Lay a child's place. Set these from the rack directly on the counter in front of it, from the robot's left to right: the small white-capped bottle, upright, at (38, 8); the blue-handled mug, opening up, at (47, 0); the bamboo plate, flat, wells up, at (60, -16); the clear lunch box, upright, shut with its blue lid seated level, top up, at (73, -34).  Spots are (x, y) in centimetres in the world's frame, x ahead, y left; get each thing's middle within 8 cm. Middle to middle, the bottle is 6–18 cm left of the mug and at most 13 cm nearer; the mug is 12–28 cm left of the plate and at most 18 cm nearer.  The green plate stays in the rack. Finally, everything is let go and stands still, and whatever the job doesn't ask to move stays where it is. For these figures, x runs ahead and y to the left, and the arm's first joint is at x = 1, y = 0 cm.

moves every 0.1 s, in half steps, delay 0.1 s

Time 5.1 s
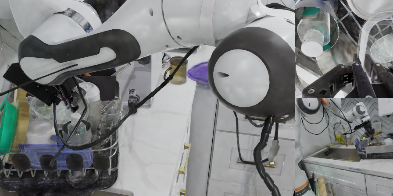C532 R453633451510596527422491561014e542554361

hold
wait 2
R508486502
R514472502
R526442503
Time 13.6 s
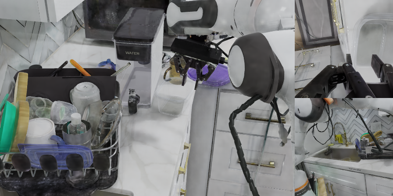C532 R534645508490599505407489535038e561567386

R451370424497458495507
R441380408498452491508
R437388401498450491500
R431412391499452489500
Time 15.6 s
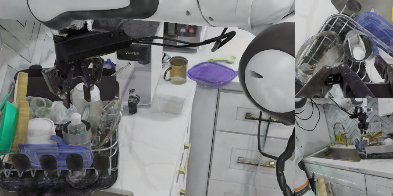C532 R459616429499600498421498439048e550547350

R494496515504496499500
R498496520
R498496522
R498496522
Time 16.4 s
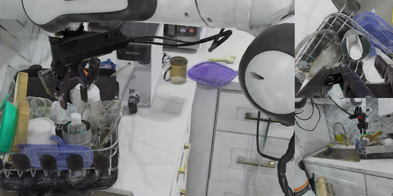C532 R459616430500600499422499437048e549547350

R492498506
R491500504
R494502500
hold
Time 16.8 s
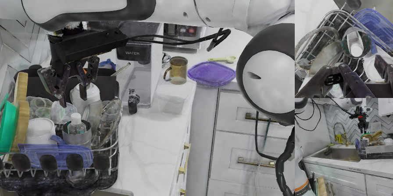C532 R458616431499600500422499437048e549548351

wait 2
R502498499
R502498499
R502498499
R503500497
R503500497
R503500497
R505510497
R505522497
R507544498
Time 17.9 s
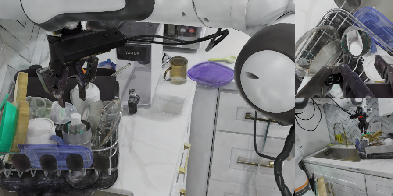C532 R458616431499600500422499437048e548548351

R506562500
R504568501
R502568501
R502554501
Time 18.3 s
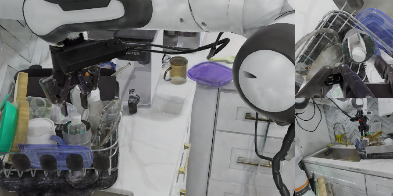C532 R458624431500600498422499437048e548548352

R502544499
R502526499
R501516498
R500510500504500501460
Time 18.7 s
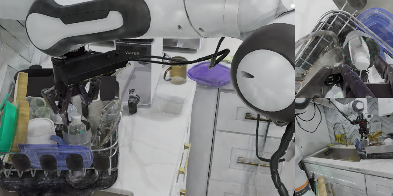C532 R458629431501600498422499437048e548548353

R502508501504500501460
R502506501504500501460
R502506501503502503465
R502506499504502501475
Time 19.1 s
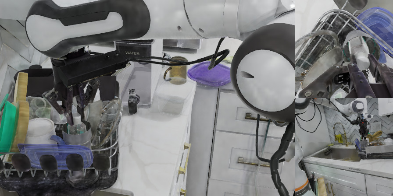C532 R458629431500600499422500437023e548548352

R503506497502502501477
R505506495502502501477
R505506495500502500477
R505506497
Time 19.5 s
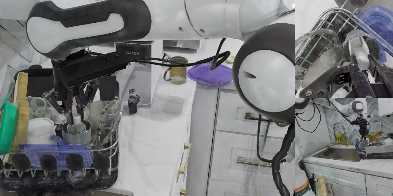C532 R458629431500600500422500437023e548548352

R503506497
R502504499
R502504499
R502504499
R502504499
R501504498
R501504498
R501504498
R501504498
R501504498
R501504498
R501504498
R501504498
R501504498
R501504498
R501504498
R501488498
R501472498
R501432498
R501390498
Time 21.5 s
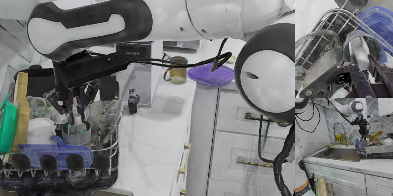C532 R459629431500600500422500438023e549548351

R496350499
R492326500
R490320497
R490326497
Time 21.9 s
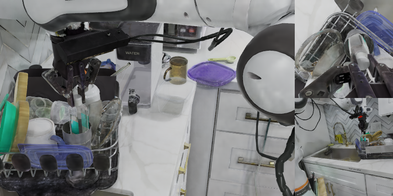C532 R460613431501600500421501438023e549547350

R509366476499490502490
R528406454499482502490
R556452418500472500490
R582480386502462501490
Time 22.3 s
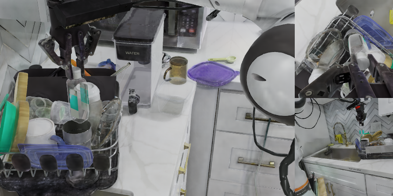C532 R463596426501600501424501435023e552546345

R602506367502460501490
R610522361506460502490
R605548372507464504490
R596568382509466507490
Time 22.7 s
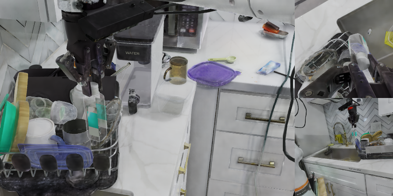C532 R477600408504600500437502422023e562542329

R583596397507470506490
R571614410507472506490
R560628421507476506490
R551634429506476508490
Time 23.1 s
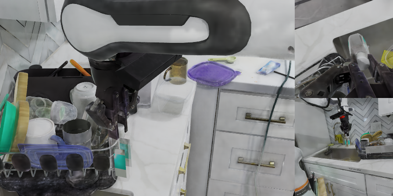C532 R488615396505600501445503416023e572543314

R540618439506480508490
R534600447506482508490
R519562462506484508490
R507532475506486510490
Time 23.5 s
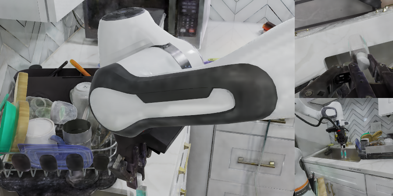C532 R497639385505600502452504412023e579545305

R495502488506490510490
R487482496506490510490
R481474501504492507490
R479470502504492507490
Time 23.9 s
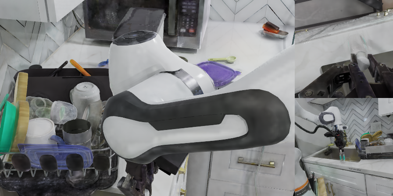C532 R499643384504600503453505412023e582546303

R479470502504492507490
R479472502504492507490
R480474503503494505490
R485480502
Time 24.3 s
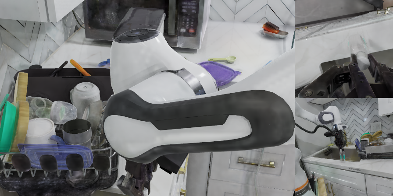C532 R497641384502600504455505411023e582547302

R489488501
R494494500
hold
hold
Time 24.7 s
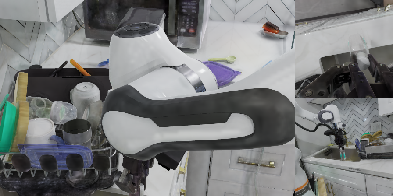C532 R496639384500600505456505410023e583547301

hold
R502504501
hold
hold
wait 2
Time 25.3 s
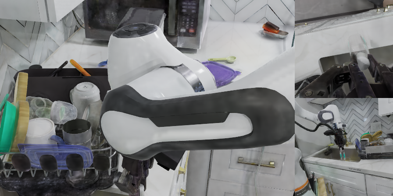C532 R496639384501600504456505410023e582547302

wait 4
R502506501
R502512501
R502522501
R502530501
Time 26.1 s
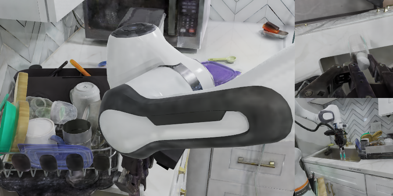C532 R496640384502600504456504410023e581546302

R502532501
R499534502
R499526504
R499520504
